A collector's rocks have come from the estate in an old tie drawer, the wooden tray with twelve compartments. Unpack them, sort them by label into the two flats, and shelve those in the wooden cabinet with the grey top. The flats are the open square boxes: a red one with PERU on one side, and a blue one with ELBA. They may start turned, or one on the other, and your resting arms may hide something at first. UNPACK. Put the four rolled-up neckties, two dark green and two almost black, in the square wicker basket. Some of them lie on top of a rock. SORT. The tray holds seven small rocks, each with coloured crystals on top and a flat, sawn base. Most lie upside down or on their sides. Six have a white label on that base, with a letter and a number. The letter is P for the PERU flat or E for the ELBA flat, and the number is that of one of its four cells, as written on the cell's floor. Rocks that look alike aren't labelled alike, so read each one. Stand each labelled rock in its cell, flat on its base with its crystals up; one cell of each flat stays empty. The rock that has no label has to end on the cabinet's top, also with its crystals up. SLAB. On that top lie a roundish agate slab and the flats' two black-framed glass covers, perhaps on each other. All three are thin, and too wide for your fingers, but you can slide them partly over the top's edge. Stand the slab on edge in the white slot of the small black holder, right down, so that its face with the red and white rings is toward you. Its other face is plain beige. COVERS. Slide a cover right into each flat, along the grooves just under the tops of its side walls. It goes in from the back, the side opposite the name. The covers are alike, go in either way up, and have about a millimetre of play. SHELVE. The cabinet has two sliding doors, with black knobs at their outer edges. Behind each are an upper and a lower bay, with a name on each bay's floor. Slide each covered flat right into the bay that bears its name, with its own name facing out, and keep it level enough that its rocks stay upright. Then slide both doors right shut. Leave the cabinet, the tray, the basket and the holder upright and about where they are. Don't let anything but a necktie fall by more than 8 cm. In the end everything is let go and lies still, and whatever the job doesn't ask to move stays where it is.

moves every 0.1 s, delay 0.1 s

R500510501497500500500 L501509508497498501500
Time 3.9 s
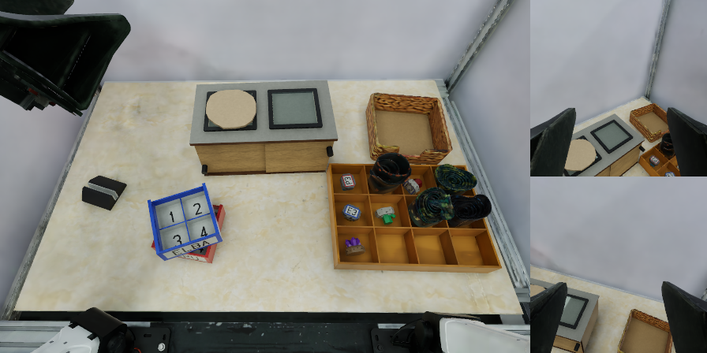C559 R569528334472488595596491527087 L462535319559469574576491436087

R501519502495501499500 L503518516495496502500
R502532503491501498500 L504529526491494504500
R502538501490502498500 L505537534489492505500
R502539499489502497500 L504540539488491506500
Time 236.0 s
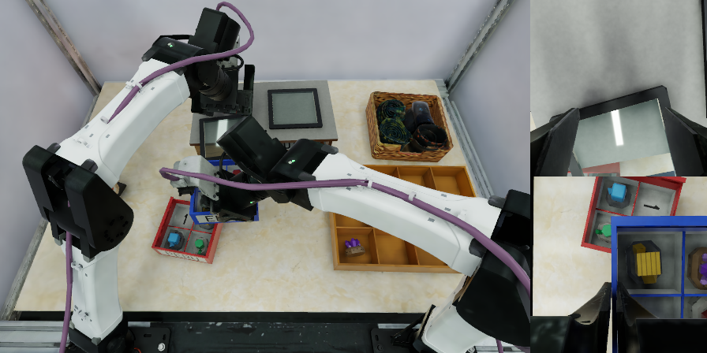C559 R476636311427568495495501600004 L476634376508580559600498491080

R499502511 L490471533514484502500
R500503511 L492472532515490500500
R500503510 L496472532516494497500
R500503510 L500470534517497496500
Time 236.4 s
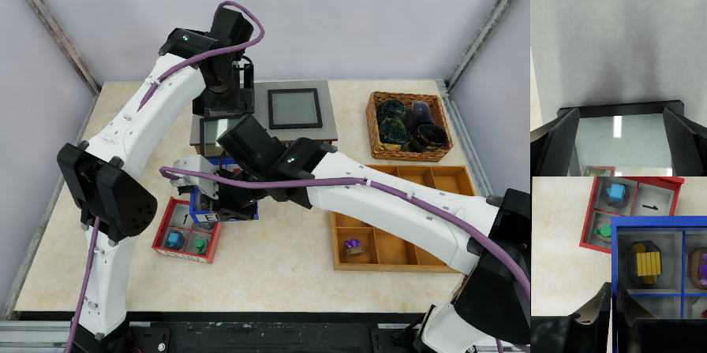C559 R475636312427568495494501600004 L473636376495583556600504503080

R500502509 L502472536517498496500
R501502507 L502474537517499496500
R501501505 L501474536517500496500
R501500502 L501474535517500496500
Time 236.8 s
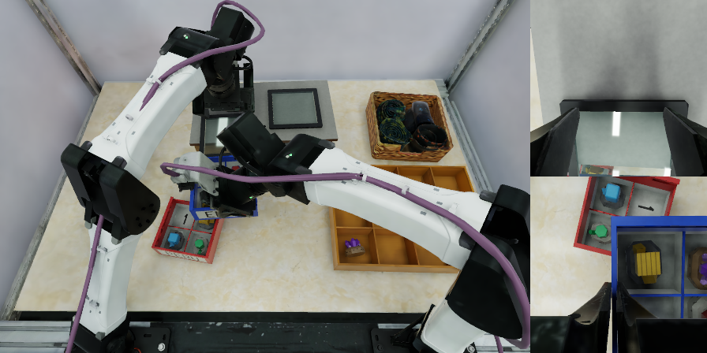C559 R475637314427568495494500600004 L473636376495583556600503504080

R501500502 L501474535517500497500
L502474535517500497500
L501474535517500496500
L501474535517500496500
L503474533517500496500
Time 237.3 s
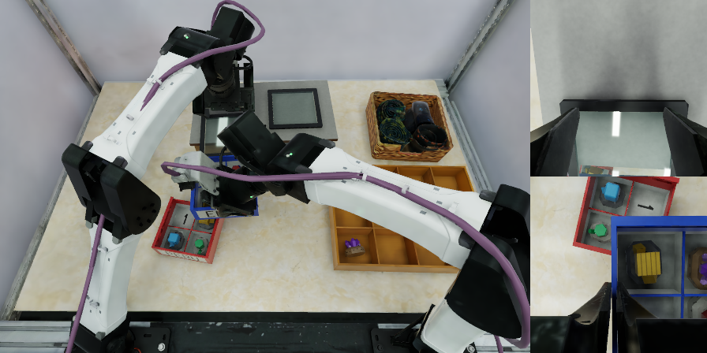C559 R476637314427568495494500600004 L473636377495583556600504504080

L504474531517501496500
L504476528515501496500
L504479524513500496500
L504482518510500496500
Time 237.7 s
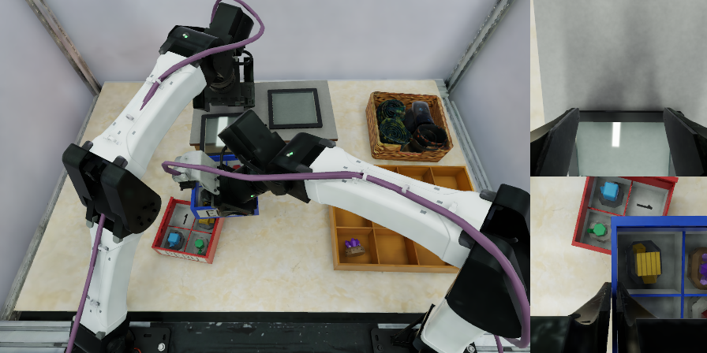C559 R476637314427568495494500600004 L473633381495578562600503504080

L505485513508500496500
L505491508505500497500
L504495504503500498500
L502497501
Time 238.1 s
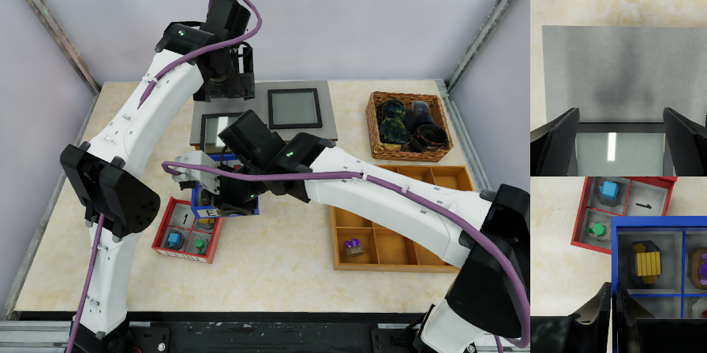C559 R476637314427568496494500600004 L474630385497574567600500504080

L501499499
L501499497
L500500496
L500501496
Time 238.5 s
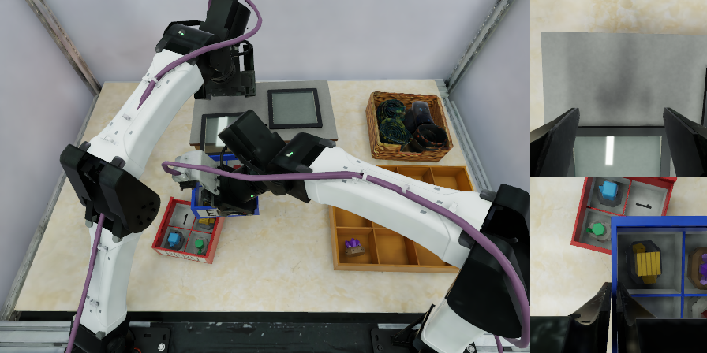C559 R476637314427568496494500600004 L474630386498573568600499504080

L500501496
L500500496
L500499497
L500498497
L500497498
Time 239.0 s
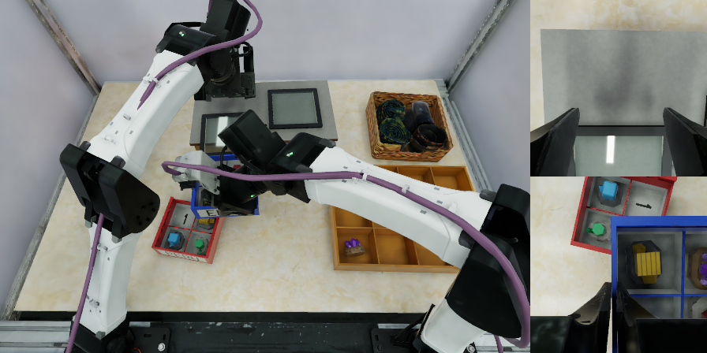C559 R476637314427568496494500600004 L474630385497574568600500504080

L501499498
hold
hold
hold
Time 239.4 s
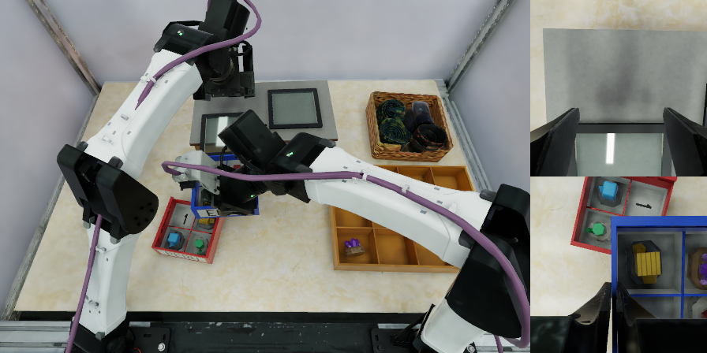C559 R476637314427568496494500600004 L474629385497574568600500504080

R499500499 L500504498498500500500
R500501499 L500507496496500500500
R500502498 L500513494494500499500
R502504498 L500518492492500499500
R502505498 L501521494493501498500
R503506497 L502524495492501498500
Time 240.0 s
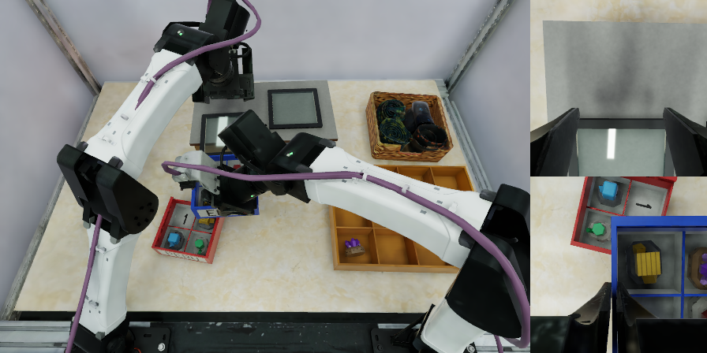C559 R476637314427568496494500600004 L474631383497576565600500504080

R503506497 L501525497493500499500
R503505497 L501517500496500498500
R502504497 L500516501496500498500
R502502497 L500515501497500499500
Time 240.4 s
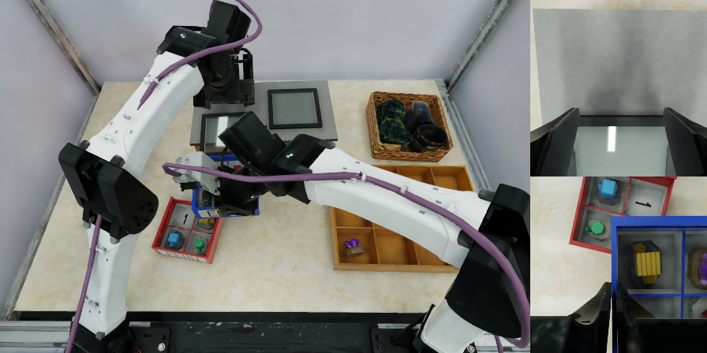C559 R476638315427569496495500600004 L474635381497579562600501504080

R502502497 L501511502
R502499497 L500510501
R501496498 L501508500
R500494499 L501505498
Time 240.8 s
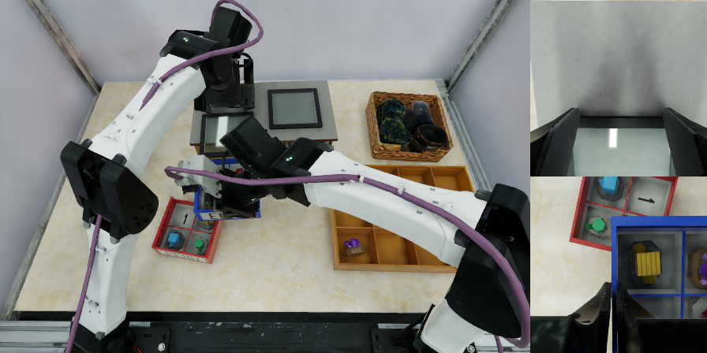C559 R477640314428569496495501600004 L474637381497580560600501504080

R499494499 L501502495
R500496499 L501502493499501499500
L501502491
L502503490498502501500
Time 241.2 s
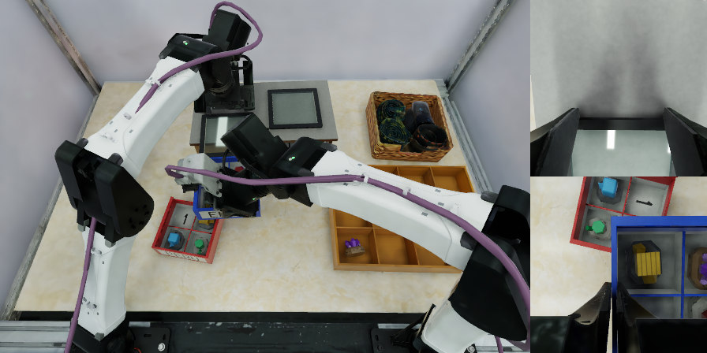C559 R476638314427568497495499600004 L474637381497579561600500504080

R500502499 L502504490
L502504490497502501500
L500505491497501501500
L500505491497501502500
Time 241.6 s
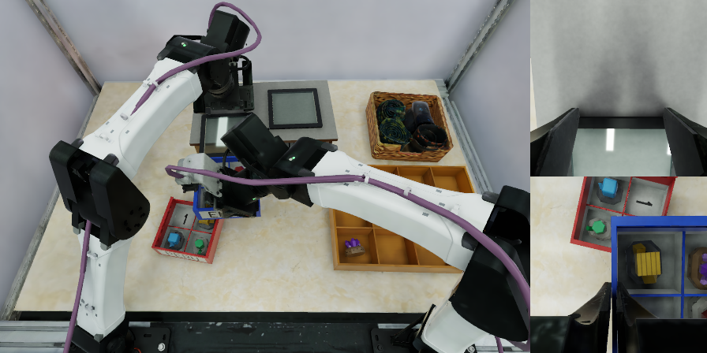C559 R476638314427568497495500600004 L473637380498578562600499504080

L500505491497501502500
L500505491496501502500
L500505491496501502500
L500505491496501502500
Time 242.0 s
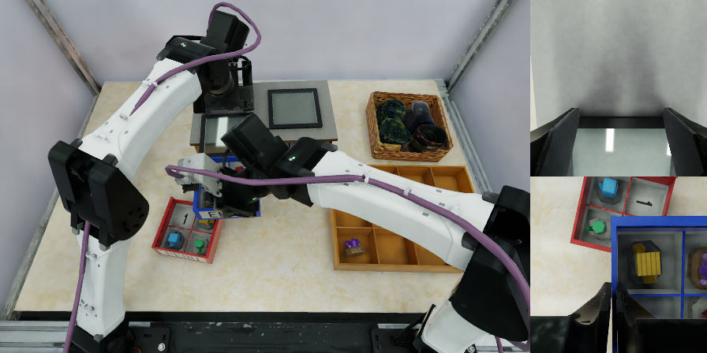C559 R476638314427568497495500600004 L473637380498578562600499504080

L500505491497501502500
L500505492497501502500
L500505493497501501500
L501505495497501501500
L501506495497501501500
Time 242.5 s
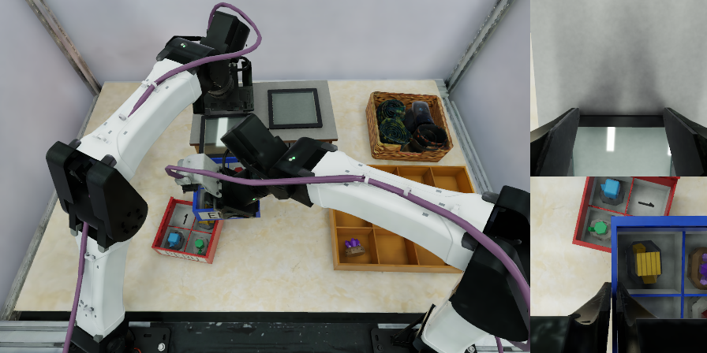C559 R476638313427568496494500600004 L473636379497578562600500504080

L501505496497501501500
L501505496497501501500
L501505496497501501500
L501505496497501500500
L501505496
L501505496
L500504497
L500504497
L500505498
L501505500
R499500502 L501505500
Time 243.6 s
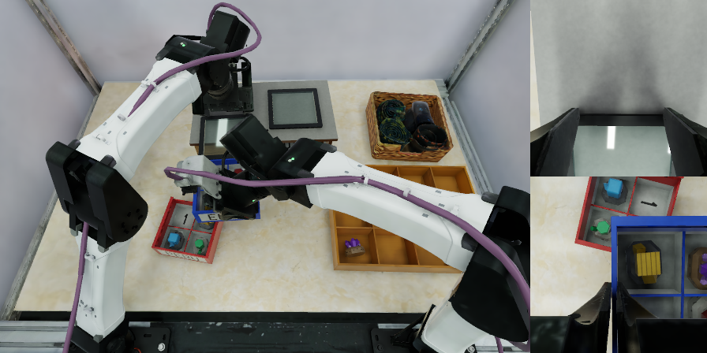C559 R476638313427568495494501600004 L473636379497579561600500505080

R499500502 L501505500
R499500502 L501505500
L501504500
L501505500
L501505500
L501504500
R499500502 L501505500
R498500502 L501505501
R497500503 L501507501
R497500504500500501497 L501508500
R497501505 L500508499
R497500506 L499508498
R497500507 L499506497
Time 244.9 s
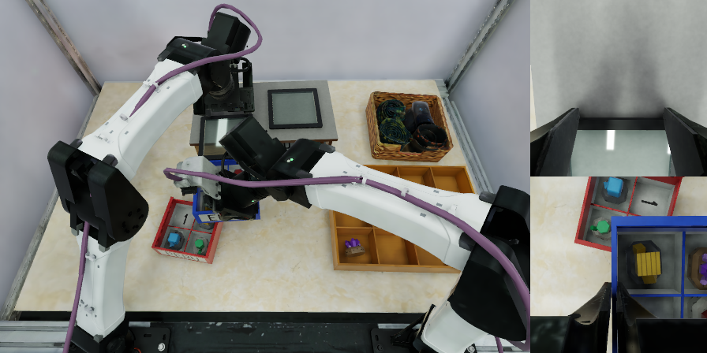C559 R476639313428569495494501600004 L474637379498578562600500504080

R497500507 L498505497
R497498506 L498505497
R499498504 L498506497
R499499503 L498505496
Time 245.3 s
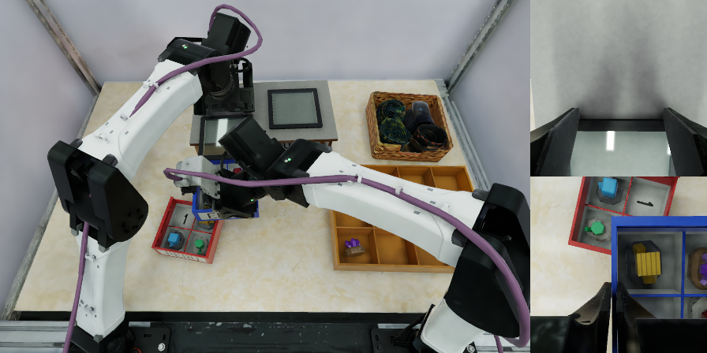C559 R475640314427569496494499600004 L474637379498578562600500504080

R499500503 L498505496
R499500503 L498506496
R499502503 L498506495
R500502504 L498506495
R500503504 L498506495
R500503505 L498505495
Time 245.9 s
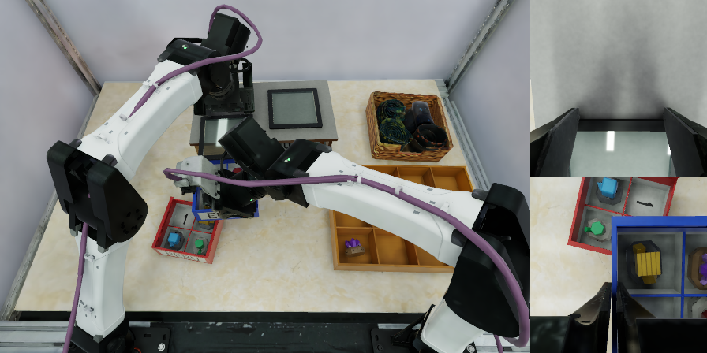C559 R475640314427569496494499600004 L474637379498578562600500504080

R500502506 L498506495
R500502507 L498505495
R500501509498500500497 L498506495
R499499510 L498506495
R500498510 L498506495
R501498504 L498506495
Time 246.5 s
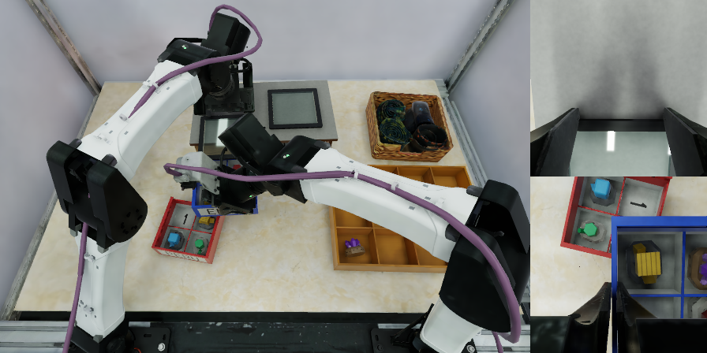C559 R475640318427568498495498600004 L474637379498578562600500504080

R502497499497499500497 L498506495
R502497497497498500497 L498506495
R502497497497498500497 L498506495
R502497497497498500497 L498506495
R502497496497499500497 L498506495
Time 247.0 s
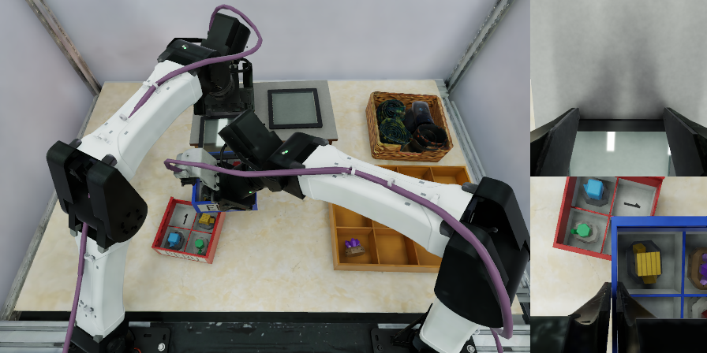C559 R475641319427568498495498600004 L474637379498578562600500504080

R502497496497499500497 L498506495
R502497496497499500497 L498506495
R502497496497499500497 L498506495
R501498497 L498506495
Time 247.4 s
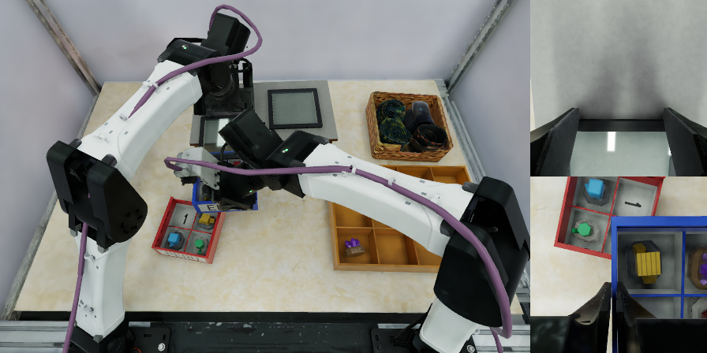C559 R475640319427569497495500600004 L474637379498578562600500504080

R500499497 L498506495
R500499498 L498506495
L498506495
L498506495
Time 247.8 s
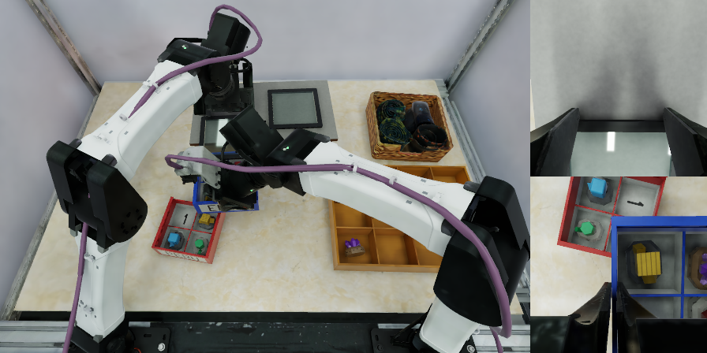C559 R475640318427569496495501600004 L474637379498578562600500504080

L498506495
L498506495
L498506495
L498506492497500501500
L498506489496500501500
L497507484494500501500
L497507480492500501500
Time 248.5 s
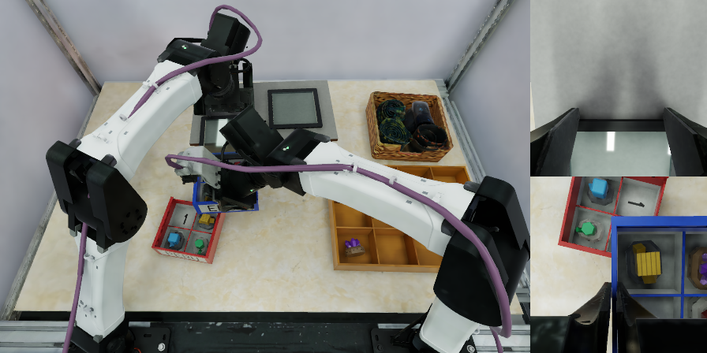C559 R475640318427568495495501600004 L474637379498578562600500504080

L497507475490500501500
L497508470489500501500
L497508466487500501500
L497509464486499501500
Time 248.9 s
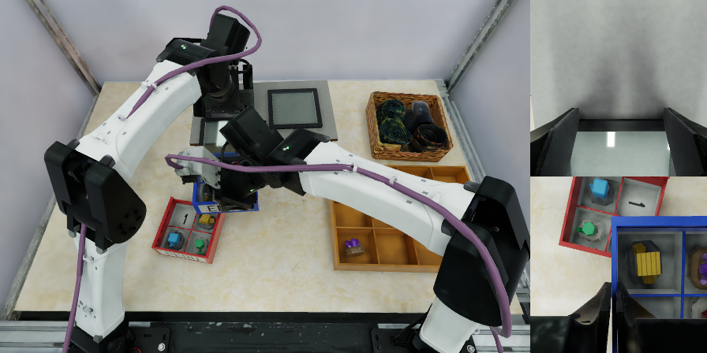C559 R475640318427568495494501600004 L474637376500581559600499502080

L497509465486499502500
L496509465486499502500
L496509464486499502500
L496510462485499502500
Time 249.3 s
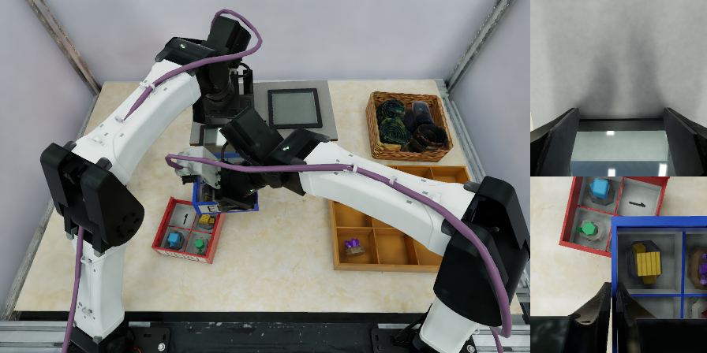C559 R475640318427568495494501600004 L474638371500584554600498502080

L496509462485499502500
L496510461485498502500
L496509460485498502500
L496509457483498502500
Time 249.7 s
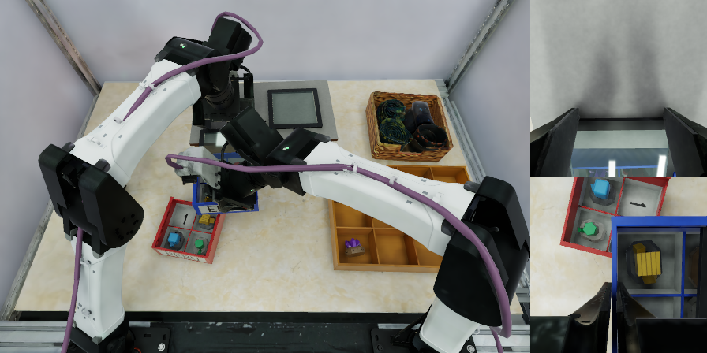C559 R475640318427568494494502600004 L475638368501586551600498502080

L496509458484498502500
L497509461485498502500
L496509466486499502500
L496509469487499502500
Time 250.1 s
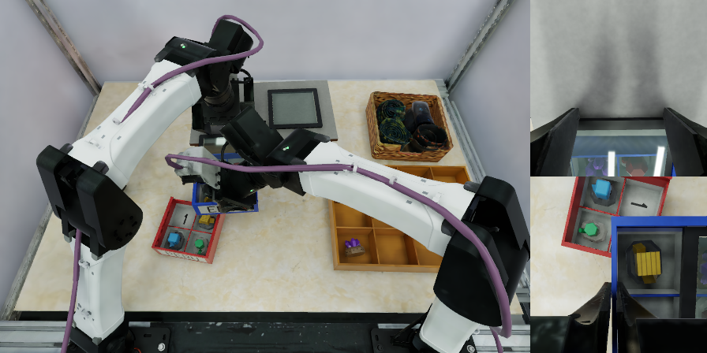C559 R475640318427568494494502600004 L475638365500588547600498502080

L495509471488499502500
L495509471488499502500
L494505473488498502500
L493501474487498502500
L494491480489498501500
L495480489493497501500
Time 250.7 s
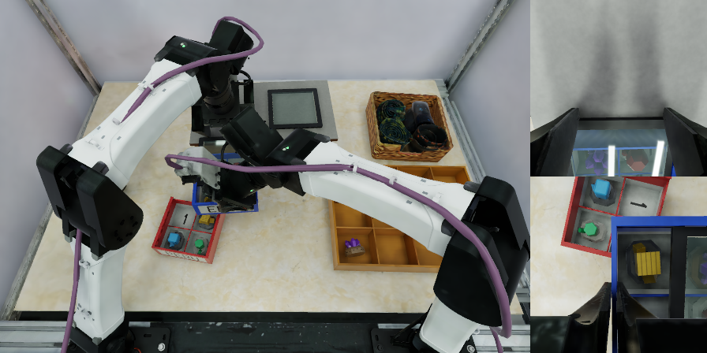C559 R475640318427568495494502600004 L475638362500591542600499502080

L495481494497497501500
L494481495
L494482495502497498500
L495482495502497498500
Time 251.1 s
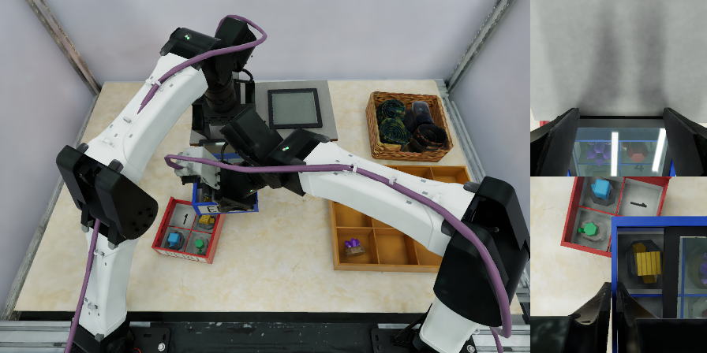C559 R475640318427568495494502600004 L475638362498592538600501502080

L495482495502497498500
L495482495502497498500
L495482495502498498500
L495482496
